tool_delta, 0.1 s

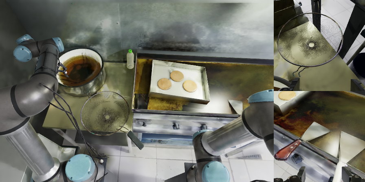R 792 882 334, -25 83 50, 89 -1 46, 66. L -477 889 606, 41 86 -31, -60 1 -80, 87. Camera 1213, 0 86 52, 100 0 0

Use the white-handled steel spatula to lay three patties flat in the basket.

R443531525472519536501 L442504524512521483500
